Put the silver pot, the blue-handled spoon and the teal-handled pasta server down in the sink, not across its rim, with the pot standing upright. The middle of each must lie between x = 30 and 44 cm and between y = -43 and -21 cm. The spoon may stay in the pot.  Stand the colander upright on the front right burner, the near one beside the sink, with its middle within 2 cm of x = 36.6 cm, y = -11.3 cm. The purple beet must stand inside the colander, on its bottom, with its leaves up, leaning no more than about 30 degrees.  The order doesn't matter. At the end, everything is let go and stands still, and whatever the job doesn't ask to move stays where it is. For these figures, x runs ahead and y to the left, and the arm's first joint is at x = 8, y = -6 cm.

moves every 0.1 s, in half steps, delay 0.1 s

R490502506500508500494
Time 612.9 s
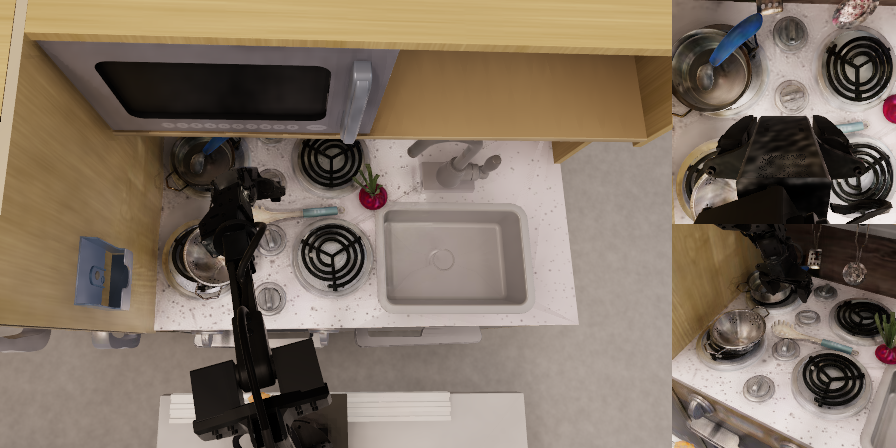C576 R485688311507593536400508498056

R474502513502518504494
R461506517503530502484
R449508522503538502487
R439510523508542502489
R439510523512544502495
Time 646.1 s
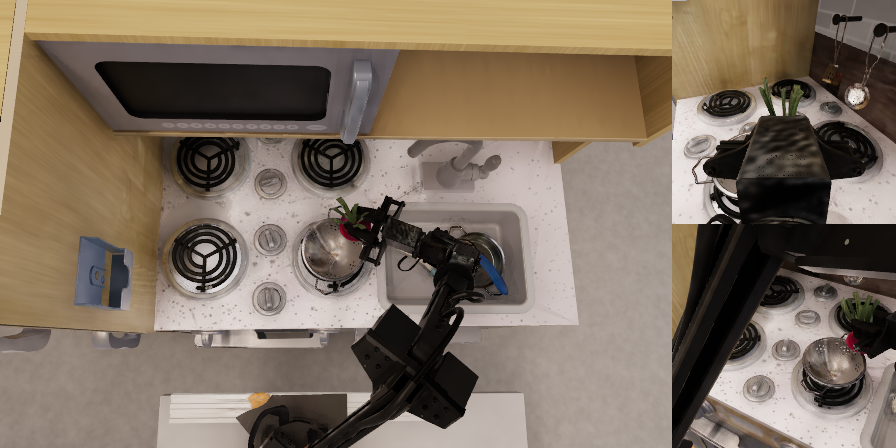C576 R518679296412527538462505408018

R463554463500492500490
R483558486
R496554500
R499542506
R495532504
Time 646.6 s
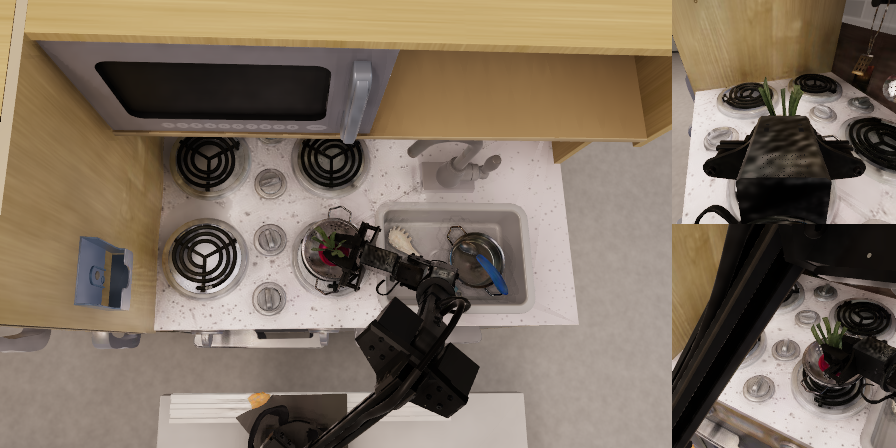C576 R512689290409525534466503406018

R497520505501498498519
R499514506501498498519
R499510506501500498515
R499508506
R498508503
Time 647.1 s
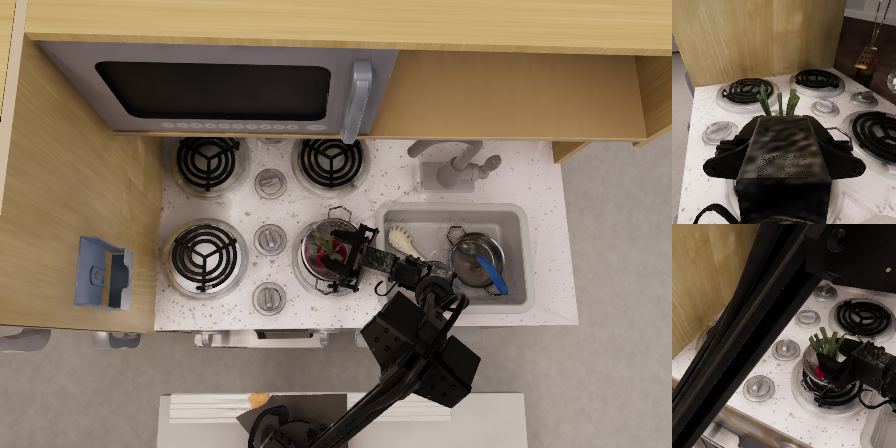C576 R512690290409525533467504406035

R498508503
R498504503
R498502503
hold
hold
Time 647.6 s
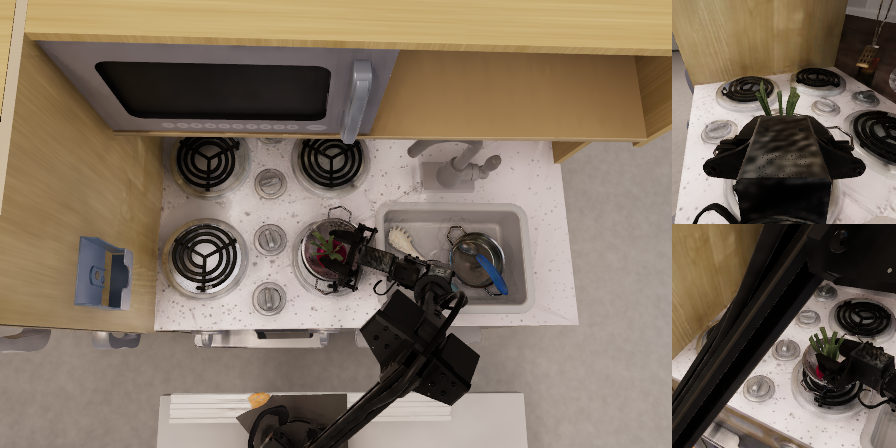C576 R512691290409526533467504406035

hold
hold
R520492493500500500514
R540482486500500500514
R561474477500500500515
R582470473500504500509
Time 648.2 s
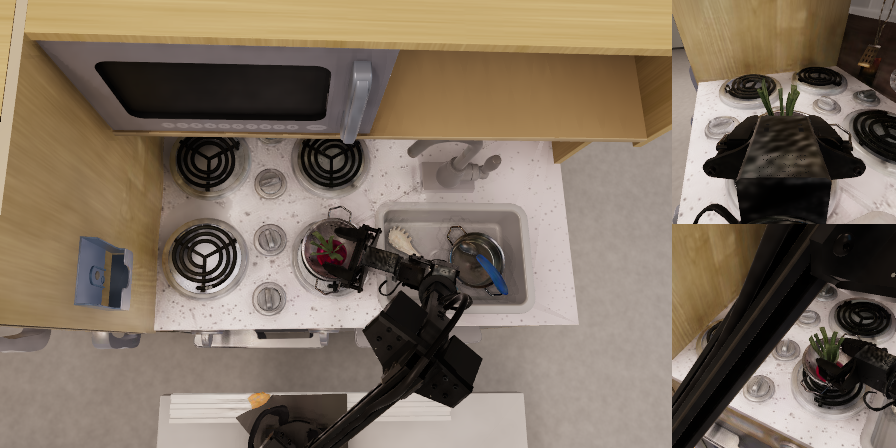C576 R516690288408526530470504405052

R575474478502504501505
R559480481
R532488488
R515494494
R505494496
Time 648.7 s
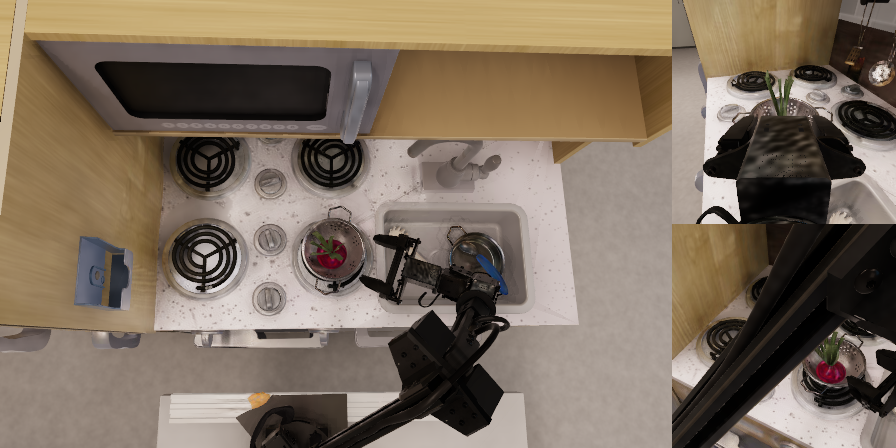C576 R527687285409526532468505405056

R505494496
R505494496
R503496495
R502498497
hold
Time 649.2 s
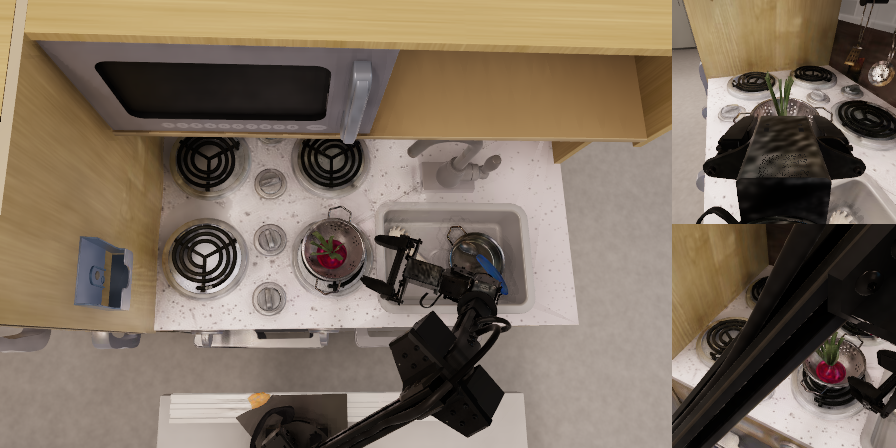C576 R527686285409526532468505405056

hold
hold
hold
hold
hold
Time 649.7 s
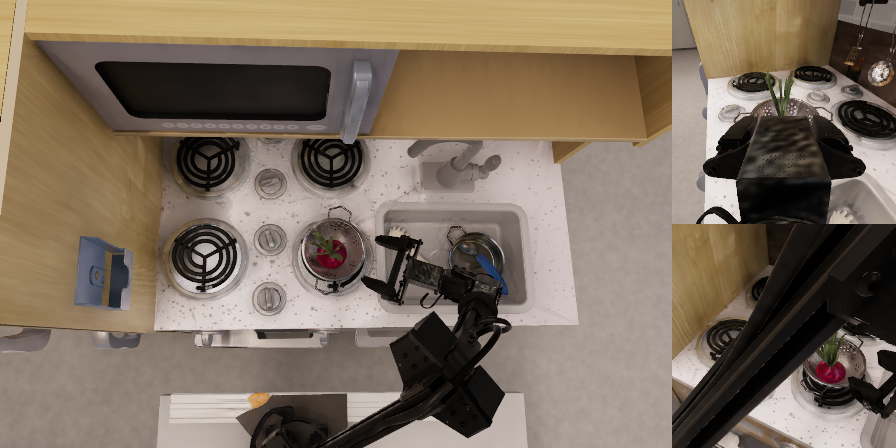C576 R528686285409526532468505405056

hold
hold
hold
hold
hold
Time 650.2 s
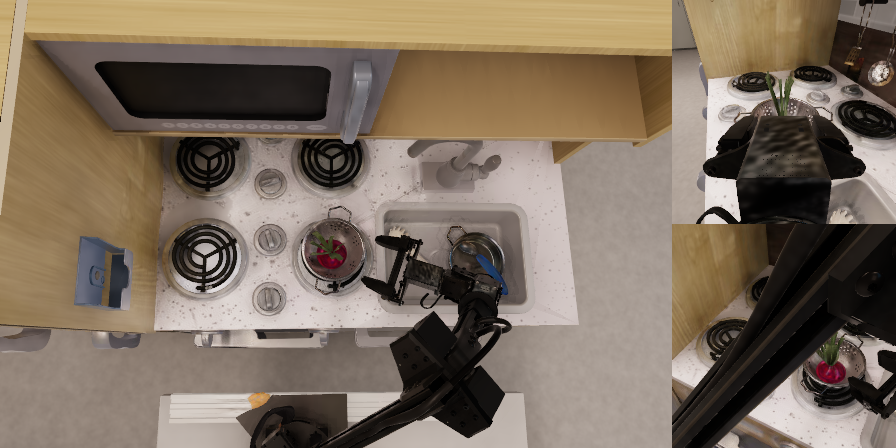C576 R528686285409526532468505405056

hold
hold
